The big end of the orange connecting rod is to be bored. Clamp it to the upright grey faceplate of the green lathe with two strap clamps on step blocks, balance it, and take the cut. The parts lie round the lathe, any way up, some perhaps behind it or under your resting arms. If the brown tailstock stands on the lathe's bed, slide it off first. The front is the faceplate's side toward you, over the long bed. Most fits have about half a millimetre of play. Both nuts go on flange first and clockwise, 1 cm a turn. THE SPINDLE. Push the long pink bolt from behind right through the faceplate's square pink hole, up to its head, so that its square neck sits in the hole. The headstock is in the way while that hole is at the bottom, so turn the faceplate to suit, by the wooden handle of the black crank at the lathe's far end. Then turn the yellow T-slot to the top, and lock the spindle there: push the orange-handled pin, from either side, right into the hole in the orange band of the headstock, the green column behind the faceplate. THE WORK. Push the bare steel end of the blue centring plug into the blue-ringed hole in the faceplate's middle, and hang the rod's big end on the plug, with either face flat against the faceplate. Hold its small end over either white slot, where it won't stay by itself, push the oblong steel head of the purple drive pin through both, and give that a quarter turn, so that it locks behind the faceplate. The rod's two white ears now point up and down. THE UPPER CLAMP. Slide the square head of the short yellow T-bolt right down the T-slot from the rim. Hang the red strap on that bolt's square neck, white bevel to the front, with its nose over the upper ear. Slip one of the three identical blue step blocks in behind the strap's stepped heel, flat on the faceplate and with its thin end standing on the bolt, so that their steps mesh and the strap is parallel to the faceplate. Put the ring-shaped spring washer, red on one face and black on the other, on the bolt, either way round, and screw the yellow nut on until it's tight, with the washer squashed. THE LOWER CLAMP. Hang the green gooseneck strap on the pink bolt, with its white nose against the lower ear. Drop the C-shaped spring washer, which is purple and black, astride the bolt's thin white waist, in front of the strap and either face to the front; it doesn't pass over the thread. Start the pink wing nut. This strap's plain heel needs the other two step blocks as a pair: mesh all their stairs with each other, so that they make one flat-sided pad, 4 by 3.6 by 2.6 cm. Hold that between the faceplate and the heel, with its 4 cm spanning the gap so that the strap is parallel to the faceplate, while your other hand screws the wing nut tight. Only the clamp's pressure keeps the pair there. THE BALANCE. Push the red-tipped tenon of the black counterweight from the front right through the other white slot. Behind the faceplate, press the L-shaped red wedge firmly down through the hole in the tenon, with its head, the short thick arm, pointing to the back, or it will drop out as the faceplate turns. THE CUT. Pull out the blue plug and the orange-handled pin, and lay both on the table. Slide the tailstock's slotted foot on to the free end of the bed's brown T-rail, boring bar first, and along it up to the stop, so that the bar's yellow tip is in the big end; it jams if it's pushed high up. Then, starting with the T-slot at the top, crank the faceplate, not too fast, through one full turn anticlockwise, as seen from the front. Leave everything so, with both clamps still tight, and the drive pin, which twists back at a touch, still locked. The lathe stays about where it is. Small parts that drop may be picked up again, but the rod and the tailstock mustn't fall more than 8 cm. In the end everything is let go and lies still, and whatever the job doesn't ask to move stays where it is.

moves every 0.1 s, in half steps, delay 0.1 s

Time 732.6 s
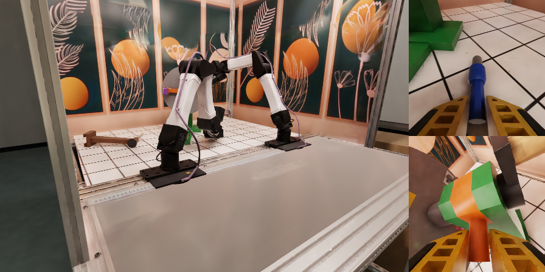C515 R484520587413543474500553585021 L509576541495540592600499506016

R532504504
R536504503
R538504503
R540504504
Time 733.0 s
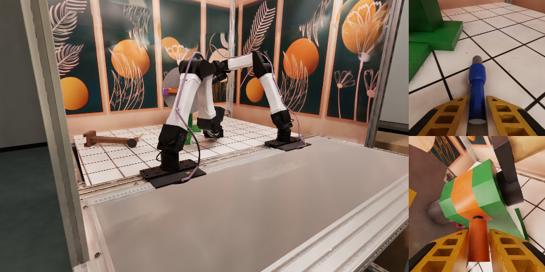C515 R486520587414543474500552585021 L509576541495540592600499506016

R540504504
R542504504
R540504502
R538504503
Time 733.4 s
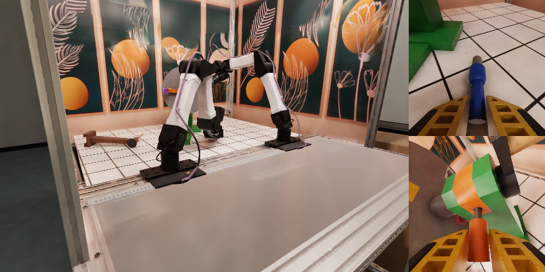C515 R489520587414544474501552585021 L509576541495540592600499506016

R538504503
R538502503498502500490
R538502503
R537502501499500502490
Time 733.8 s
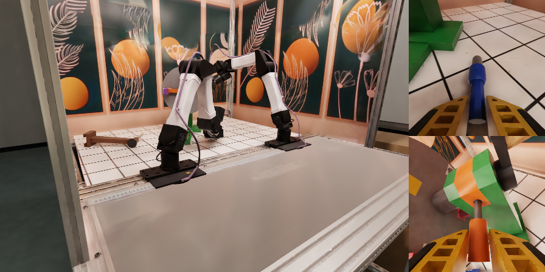C515 R492520587414544474501552585021 L509576541495540592600499506016

R537502501
R537500499
R535500499
R535500499
